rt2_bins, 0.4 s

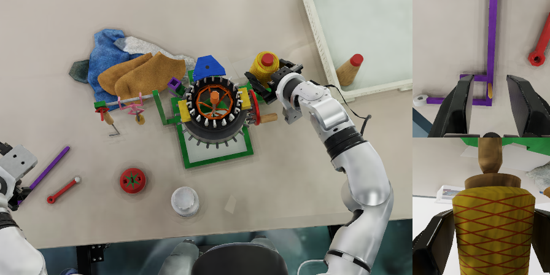R 455 -97 100, 66 42 -62, -54 84 0, 62. L 236 420 51, 18 -6 -98, -64 -76 -7, 30. Camera 90 39 927, 26 -1 -96, -4 -100 0

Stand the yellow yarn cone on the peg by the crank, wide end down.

0 127 129 120 128 128 128 187 128 128 128 128 128 128 156
